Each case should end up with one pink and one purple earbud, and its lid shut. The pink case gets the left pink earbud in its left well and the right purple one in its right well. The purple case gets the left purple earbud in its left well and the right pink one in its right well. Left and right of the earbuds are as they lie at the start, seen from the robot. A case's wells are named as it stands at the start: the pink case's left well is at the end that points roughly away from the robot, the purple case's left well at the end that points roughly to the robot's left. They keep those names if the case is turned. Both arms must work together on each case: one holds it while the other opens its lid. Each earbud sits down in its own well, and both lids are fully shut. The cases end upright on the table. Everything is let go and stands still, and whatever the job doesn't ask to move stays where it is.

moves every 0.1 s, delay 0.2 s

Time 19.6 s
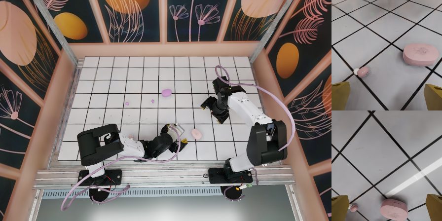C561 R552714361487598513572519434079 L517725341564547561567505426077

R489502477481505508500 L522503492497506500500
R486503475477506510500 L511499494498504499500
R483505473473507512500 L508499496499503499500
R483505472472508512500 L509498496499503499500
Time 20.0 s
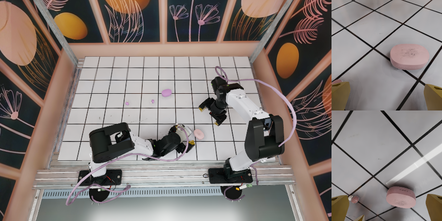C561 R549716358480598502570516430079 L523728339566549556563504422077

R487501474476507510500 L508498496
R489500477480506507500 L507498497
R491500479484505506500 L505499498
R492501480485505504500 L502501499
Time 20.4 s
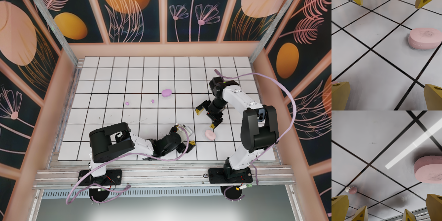C561 R545719355470595486565510425079 L525727339568549555562502421077

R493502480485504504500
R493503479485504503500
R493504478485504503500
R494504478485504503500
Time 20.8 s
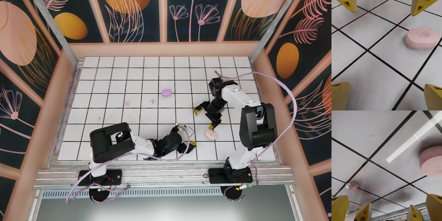C561 R543720354466593483563509423079 L525727339568549554561502421077

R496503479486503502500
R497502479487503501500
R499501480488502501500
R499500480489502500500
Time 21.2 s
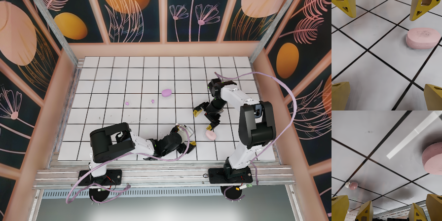C561 R542721354464591481562508422079 L525727339568549554561502421077

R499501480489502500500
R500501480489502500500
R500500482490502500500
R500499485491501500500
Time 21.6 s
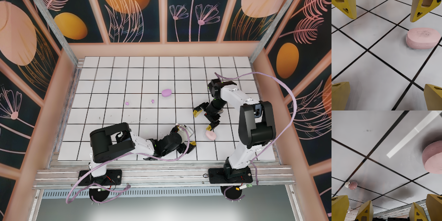C561 R541721353463591479561507421079 L525727339568549554561502421077

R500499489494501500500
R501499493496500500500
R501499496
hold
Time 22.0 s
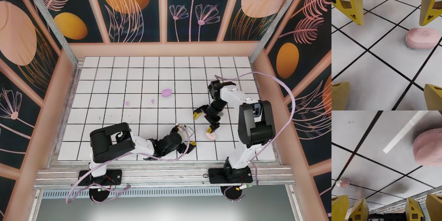C561 R541721350463589474560501420079 L525727339568549554561502421077

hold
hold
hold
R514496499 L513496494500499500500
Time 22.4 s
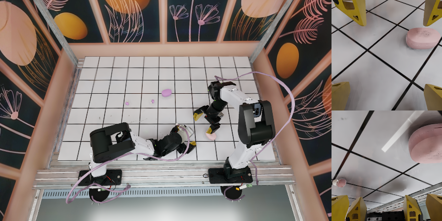C561 R541721349463588472560500420079 L525727339568549554561502421077

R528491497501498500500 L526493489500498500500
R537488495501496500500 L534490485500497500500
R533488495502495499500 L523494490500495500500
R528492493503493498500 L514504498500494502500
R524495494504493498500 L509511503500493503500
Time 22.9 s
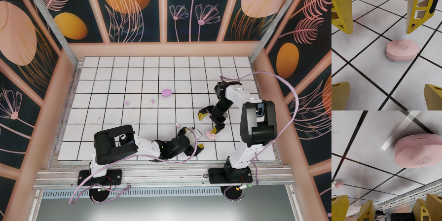C561 R549720348460587470558499419079 L537723333572547552558501419077

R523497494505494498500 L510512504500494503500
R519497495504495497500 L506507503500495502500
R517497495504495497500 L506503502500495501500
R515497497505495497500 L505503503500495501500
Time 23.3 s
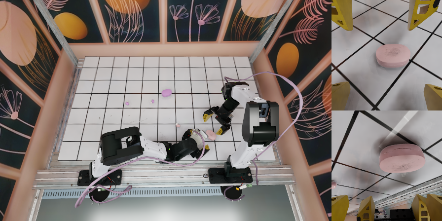C561 R554720346460586469560499420079 L541726332569548554561502420077

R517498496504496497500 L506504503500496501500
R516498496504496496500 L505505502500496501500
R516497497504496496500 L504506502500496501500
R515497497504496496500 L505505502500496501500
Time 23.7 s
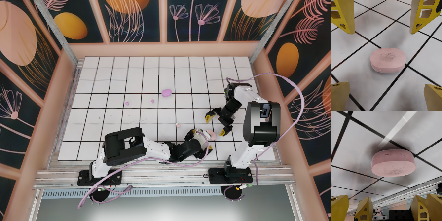C561 R557721345460586469561500421079 L544726333568548555562502421077

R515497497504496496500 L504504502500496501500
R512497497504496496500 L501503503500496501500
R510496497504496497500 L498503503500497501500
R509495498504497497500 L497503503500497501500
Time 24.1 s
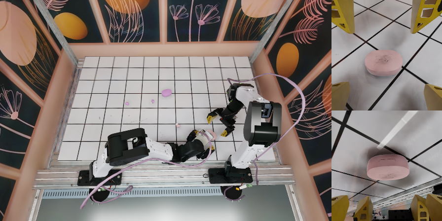C561 R559722345461586469562500422079 L547726332568548555562502422077

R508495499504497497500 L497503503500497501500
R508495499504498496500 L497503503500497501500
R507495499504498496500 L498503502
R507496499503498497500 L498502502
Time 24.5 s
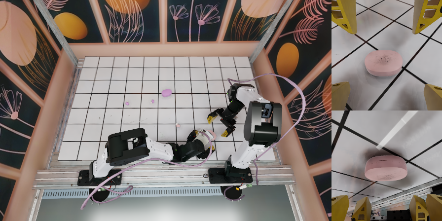C561 R559721344461587469563500422079 L546726333567549556563502422077

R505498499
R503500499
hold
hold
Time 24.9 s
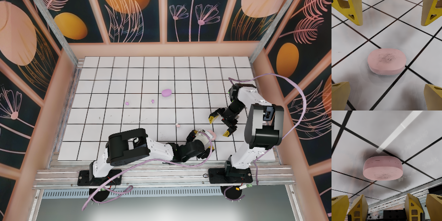C561 R561720344464588471564501423079 L546727333566549557564502423077

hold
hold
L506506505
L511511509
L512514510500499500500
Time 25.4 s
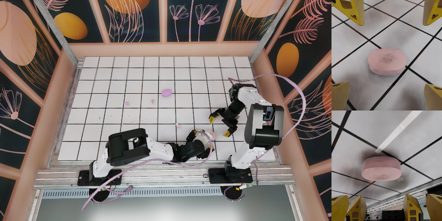C561 R561720344464589471564501423079 L546727333566549557564502424077

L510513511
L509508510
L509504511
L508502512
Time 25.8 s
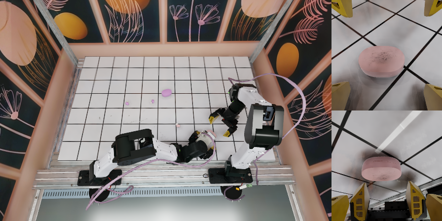C561 R561720344464589471564501423079 L550733334565551557564503424077

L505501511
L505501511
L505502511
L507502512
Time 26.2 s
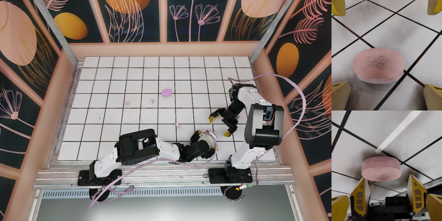C561 R561720344464589471564501423079 L552734335565550557565503424077

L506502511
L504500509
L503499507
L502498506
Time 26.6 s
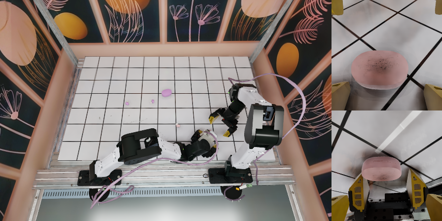C561 R561720344464589470564501423079 L553735337564550558566503425077

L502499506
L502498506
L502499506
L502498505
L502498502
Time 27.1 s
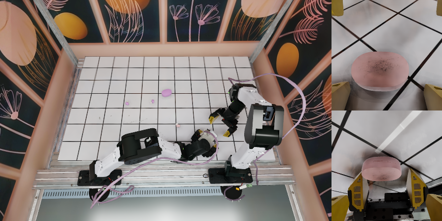C561 R561720344464589470564501423079 L553735338564550558566503425077

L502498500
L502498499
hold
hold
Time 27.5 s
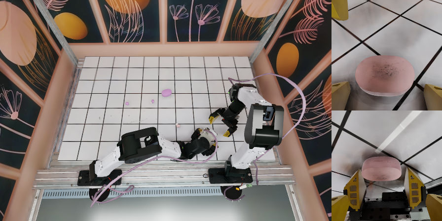C561 R561720344464589470564501423079 L553735339565549558565502424077

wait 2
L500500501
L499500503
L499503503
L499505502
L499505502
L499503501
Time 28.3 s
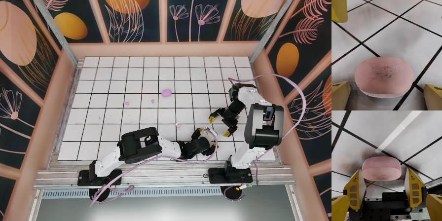C561 R561720344464589470564501423079 L554735339566549558565502424077

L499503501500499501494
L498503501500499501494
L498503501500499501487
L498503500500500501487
